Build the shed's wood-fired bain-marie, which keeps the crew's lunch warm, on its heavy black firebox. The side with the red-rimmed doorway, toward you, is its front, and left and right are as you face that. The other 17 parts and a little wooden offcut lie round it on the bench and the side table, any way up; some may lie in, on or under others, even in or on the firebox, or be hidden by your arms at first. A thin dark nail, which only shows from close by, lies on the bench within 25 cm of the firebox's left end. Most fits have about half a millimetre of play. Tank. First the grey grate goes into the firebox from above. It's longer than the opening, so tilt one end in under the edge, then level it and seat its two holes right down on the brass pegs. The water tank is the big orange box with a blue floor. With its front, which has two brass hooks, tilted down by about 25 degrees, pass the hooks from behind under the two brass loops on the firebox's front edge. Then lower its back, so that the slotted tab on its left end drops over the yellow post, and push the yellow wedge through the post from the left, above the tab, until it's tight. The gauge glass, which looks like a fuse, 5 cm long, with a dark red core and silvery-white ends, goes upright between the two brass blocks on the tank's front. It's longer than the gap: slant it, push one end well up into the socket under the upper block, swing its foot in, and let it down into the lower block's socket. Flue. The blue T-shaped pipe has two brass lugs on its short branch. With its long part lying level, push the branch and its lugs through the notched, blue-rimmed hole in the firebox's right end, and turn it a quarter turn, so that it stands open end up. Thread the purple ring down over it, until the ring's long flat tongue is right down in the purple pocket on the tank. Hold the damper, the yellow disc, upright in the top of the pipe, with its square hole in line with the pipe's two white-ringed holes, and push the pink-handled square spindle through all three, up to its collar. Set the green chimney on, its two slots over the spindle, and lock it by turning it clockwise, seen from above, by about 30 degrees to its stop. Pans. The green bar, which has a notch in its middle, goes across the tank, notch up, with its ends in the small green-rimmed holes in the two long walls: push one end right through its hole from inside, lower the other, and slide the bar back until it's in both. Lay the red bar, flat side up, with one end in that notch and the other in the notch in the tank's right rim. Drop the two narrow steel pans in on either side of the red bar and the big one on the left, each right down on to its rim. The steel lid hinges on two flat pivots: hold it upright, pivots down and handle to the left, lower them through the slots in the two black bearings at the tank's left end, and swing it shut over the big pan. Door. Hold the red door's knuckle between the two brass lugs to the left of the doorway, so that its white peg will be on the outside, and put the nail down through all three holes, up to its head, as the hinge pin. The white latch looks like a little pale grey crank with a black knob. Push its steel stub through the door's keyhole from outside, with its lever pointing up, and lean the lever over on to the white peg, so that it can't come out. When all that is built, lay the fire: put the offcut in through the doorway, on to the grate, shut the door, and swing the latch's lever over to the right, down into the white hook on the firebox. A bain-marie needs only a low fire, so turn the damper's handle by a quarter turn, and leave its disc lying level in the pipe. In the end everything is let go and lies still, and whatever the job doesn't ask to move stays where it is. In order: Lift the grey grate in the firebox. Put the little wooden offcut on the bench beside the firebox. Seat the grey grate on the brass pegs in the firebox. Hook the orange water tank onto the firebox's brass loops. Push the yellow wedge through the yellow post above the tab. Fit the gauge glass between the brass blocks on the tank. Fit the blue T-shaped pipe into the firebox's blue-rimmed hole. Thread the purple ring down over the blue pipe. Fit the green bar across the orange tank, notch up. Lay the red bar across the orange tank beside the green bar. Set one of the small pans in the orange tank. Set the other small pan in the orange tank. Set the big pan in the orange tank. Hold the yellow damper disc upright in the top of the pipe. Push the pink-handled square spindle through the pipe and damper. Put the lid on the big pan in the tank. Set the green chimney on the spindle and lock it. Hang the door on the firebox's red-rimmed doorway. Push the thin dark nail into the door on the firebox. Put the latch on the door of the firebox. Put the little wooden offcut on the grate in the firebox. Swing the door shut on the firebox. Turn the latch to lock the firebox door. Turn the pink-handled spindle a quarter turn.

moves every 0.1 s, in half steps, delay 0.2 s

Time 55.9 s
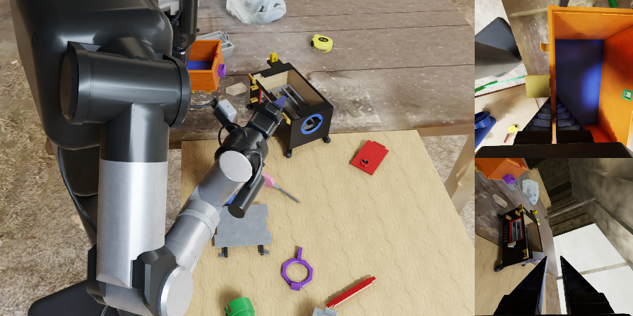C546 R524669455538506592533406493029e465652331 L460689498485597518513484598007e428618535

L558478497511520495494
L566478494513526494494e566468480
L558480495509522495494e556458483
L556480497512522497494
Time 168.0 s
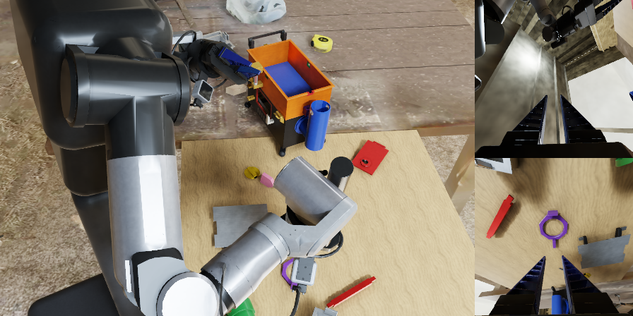C546 R533709384505597525402500521035e478642321 L509644452550465421568573510028e409664491

L498478496508502479500
L500474498508502479500
L500486500503500488500
L500490500503500490500
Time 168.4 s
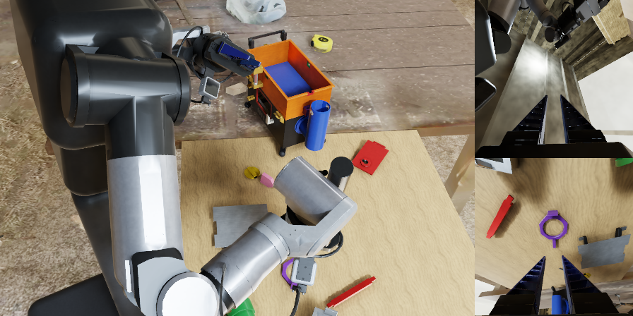C546 R533709384505597525402500521035e478642321 L508639451543463418578561513028e413663493

L500488500503500490500
L500486500503500488500
L500488500503502490500
L500488500503502490500
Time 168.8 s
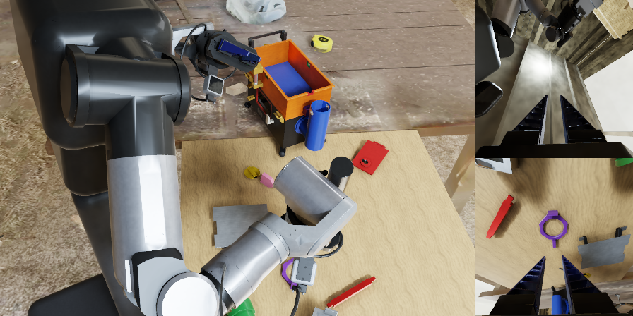C546 R533709384505597525402500521035e478642321 L508637451540462417583555514028e415663494

L500488500503500490500
L500490502503500492500
L500494502
hold
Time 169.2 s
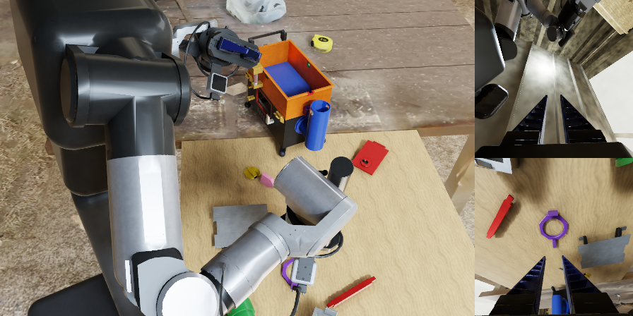C546 R533709384505597525402500521035e478642321 L507635450536461415587547515028e418663494

hold
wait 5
R500516504
R501530506
R499538508
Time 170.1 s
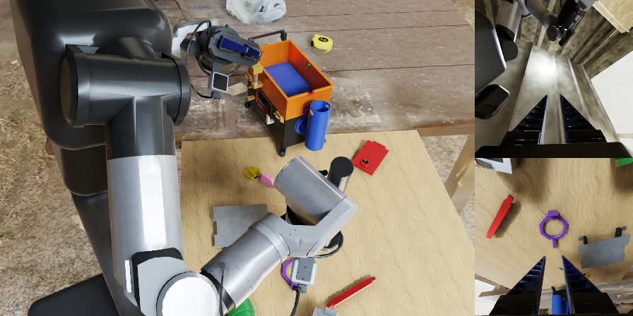C546 R533710384506597525402500521035e478642322 L508634451535461415588546515028e419663494

R501534508
R499524506
R498520504
R500518504
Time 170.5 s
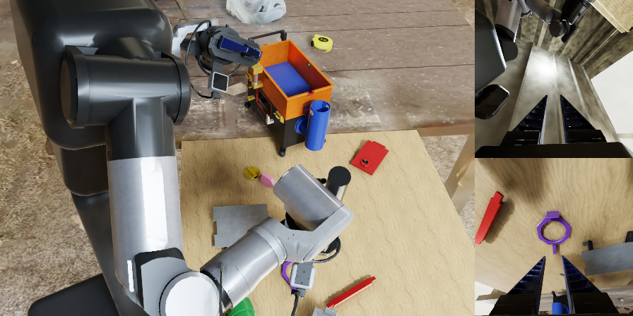C546 R533715386506597525402500521035e478644324 L508634451535461415588546515028e419663494

R500518504
R500516504
R500512502
R500510502
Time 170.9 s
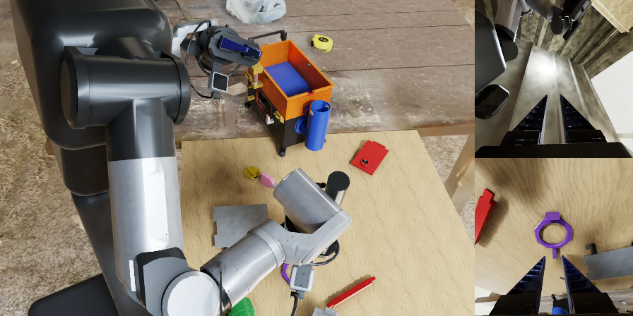C546 R533719387506597525402500521035e477646325 L508634451535461415588546515028e419663494

R500512504498498500500
R498510502
R498508502
R500504500
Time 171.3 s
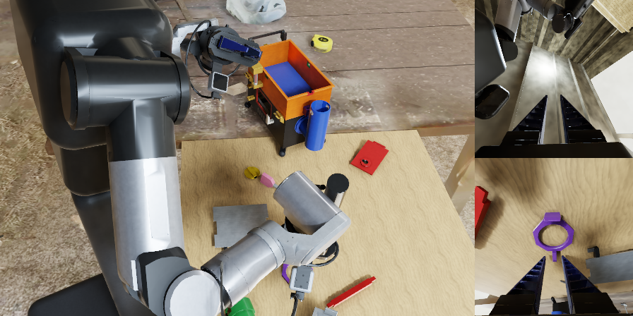C546 R533722387505597525402500521035e478646326 L508634451535461415588546515028e419663494

hold
hold
hold
R500502500500500500466
R500502500500500500466
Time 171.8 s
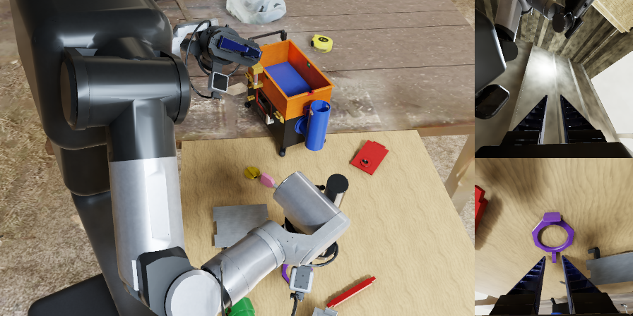C546 R533722387505597525402500520035e478647326 L508634451535461415588546515028e419663494

R500500500500500500481
R498500500500500500494
R498500500500500500494
R500500500500500500494
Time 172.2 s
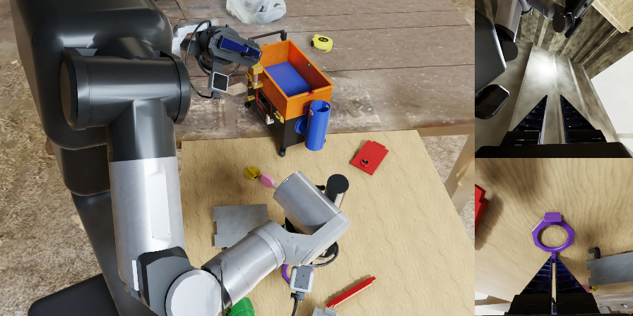C546 R533722387505597525402500520008e478647326 L508634451535461415588546515028e419663494

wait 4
R498478500 L508498483500500500540
R498456498 L514498468500500500540
R499440508508498501494 L515498460500500500540
R496434519517500504494 L517498460500500500529
R498440516517500504494 L514498464500502500516
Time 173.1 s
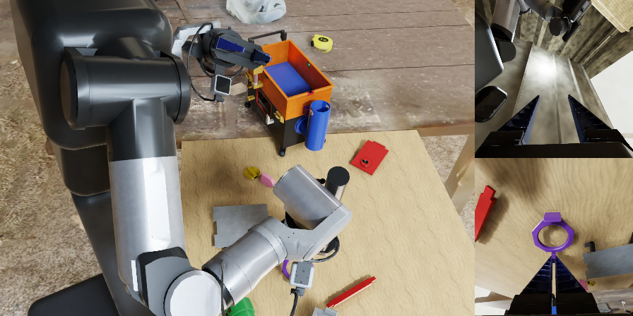C546 R533716388505596526402499520008e478645325 L510634447536461415587546516067e420663493

R496442521519500504494 L511500471500502500505
R495438527523500505494 L511502475
R495442525521500506494 L511502475
R497442523523500505494 L504500485
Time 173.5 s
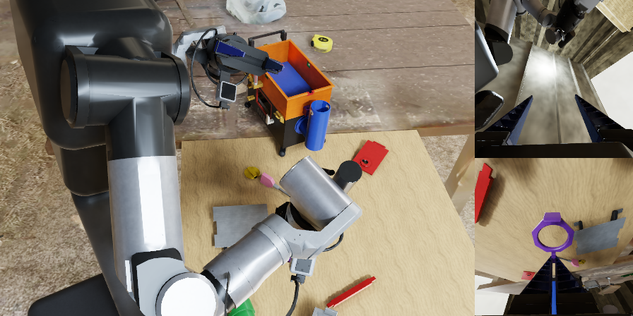C546 R532703393501592540402492520008e478643323 L513633441535460415588546515089e422664490

R493438527525500505494e493508505 L500502496
R495446523521502506494e493510507
R495442527523500505494
R495436529525500505494
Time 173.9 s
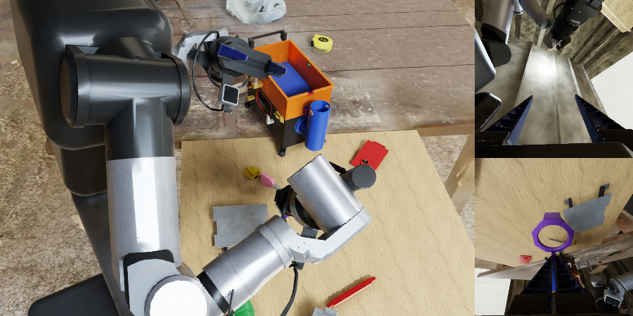C546 R530691398497584554403484518008e477643323 L514633438535460415588546515089e423664489

R497444525523502505494
R495444525523502505494
R493438527525500507494
R495444525523500505494
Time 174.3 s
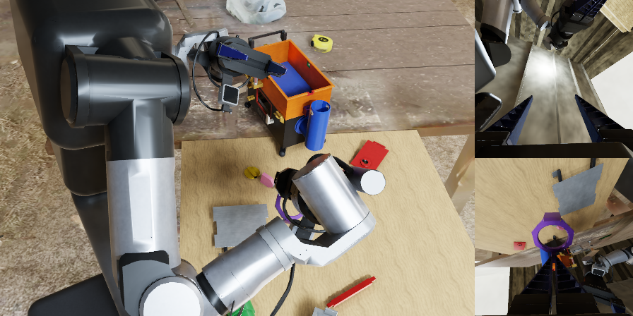C546 R529679404493573568404477515008e477644324 L514633438535460415588546515089e423664489

R497444525523500505494
R495438529525500507494
R497444525521502508494
R495442525523502507494
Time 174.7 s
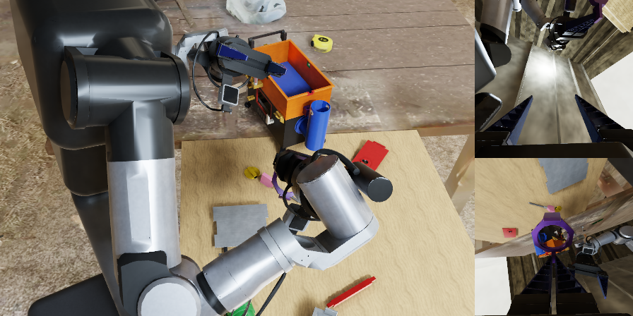C546 R527666410490559580405470510008e477646325 L514634438535460415588546515089e423664489

R493436529527500505494
R495442527523500505494
R493442527523500505494
R493436529525500505494
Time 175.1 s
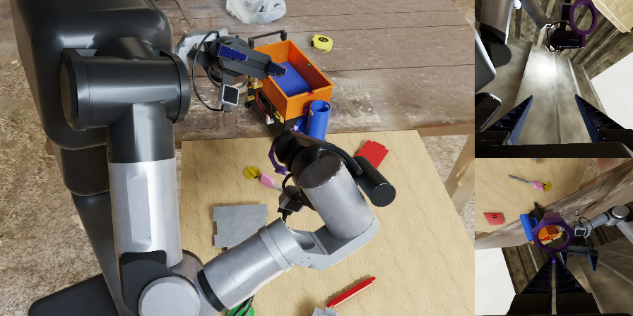C546 R526655415488545588407465505008e477648328 L514634438535460415588546515089e423664489

R493442525523500505494
R493440525523500505494
R491436529525500507494
R493442527523500505494
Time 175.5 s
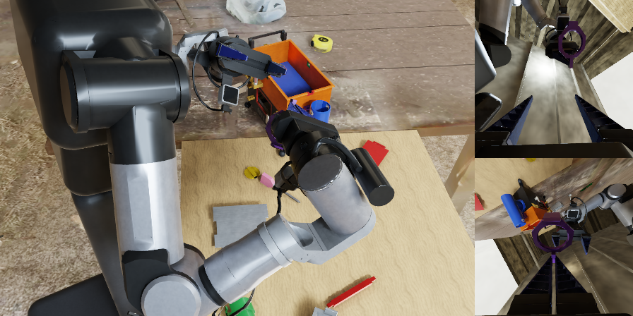C546 R524643420486529595408460499008e477651331 L514634438535460415588546515089e423664489

R493446525521500506494
R493448523521500506494
R492456519519500504494
R494466517514500502494
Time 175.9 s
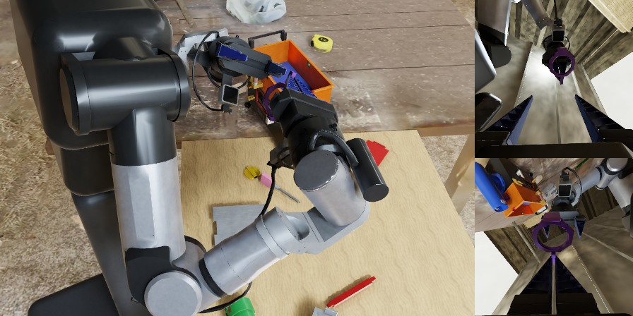C546 R523630426486511598411456492008e477654336 L514634438535460415588546515089e423664489

R495480511508498501494
R495482507506498501494
R497480506506500503494
R495482509506500501494
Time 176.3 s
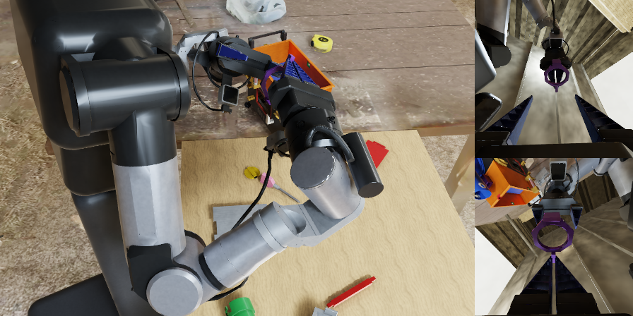C546 R522624429486502599412455488008e476656339 L514634438535460415588546515089e423664489

R495484509506498501494
R497486506
R498488504504500502494
R496490504506500499494
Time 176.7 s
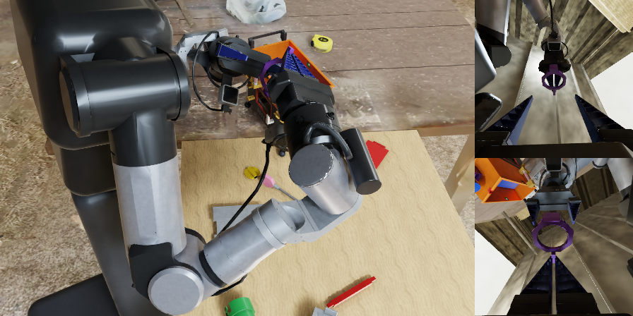C546 R522621430485498599412454486008e477657341 L514634438535460415588546515089e423664489

R496490504
R496492504
R498498502
R500502500
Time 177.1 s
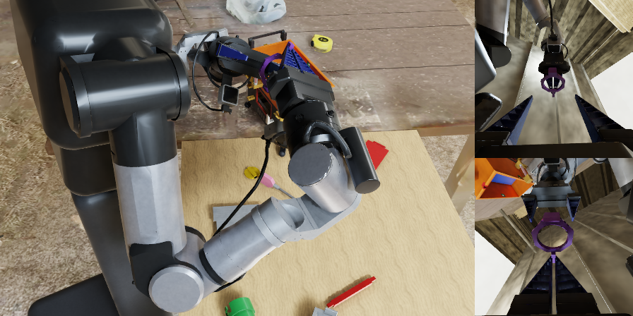C546 R522619431485495599412455485008e477658342 L514634438535460415588546515089e423664489

hold
hold
hold
hold
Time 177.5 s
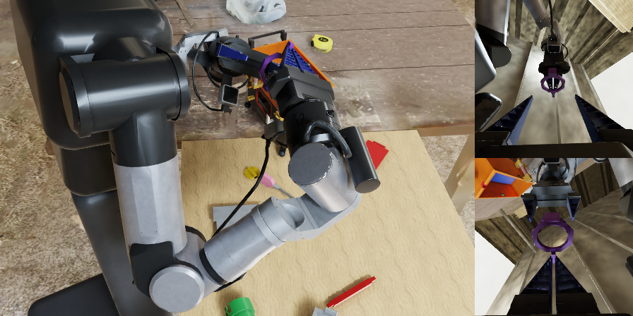C546 R522619431485495599412455485008e477658342 L514634438535460415588546515089e423664489

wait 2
L506492485
L513484470500500498500
L512478464
L512480468
L509484477
L508486481
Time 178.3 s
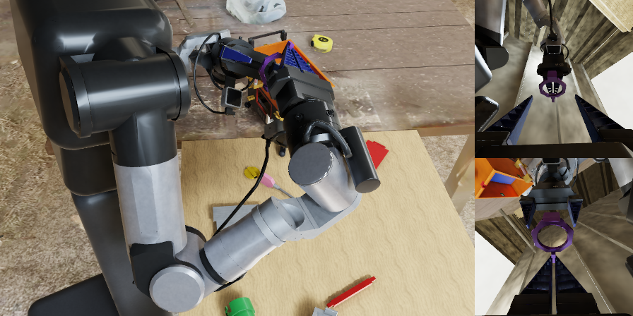C546 R522619431485495599412455484008e477658342 L516631433535461415588546515089e425664487

L506488483
L506490483
L505492487
L505492489
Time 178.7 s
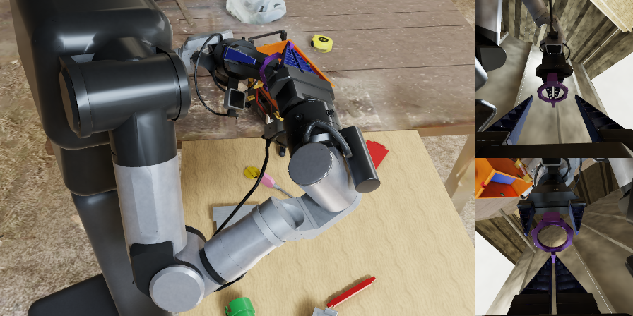C546 R522619431485495599412455484008e477658342 L517630429535461415588545515089e426664485

L505492489
L505490489
L505492491
L503494494
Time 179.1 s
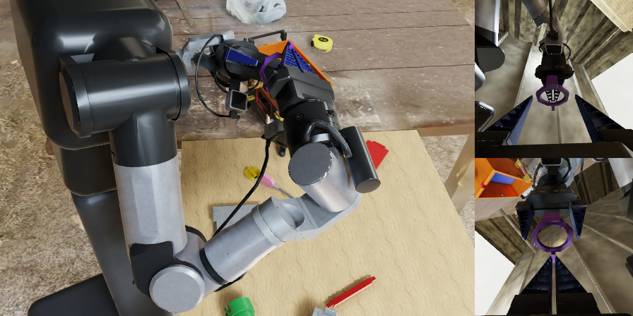C546 R522619431485495599412455484008e477658342 L518629427535461415588546515089e427664484

L502496496
L502496498
L502496498
L502496498
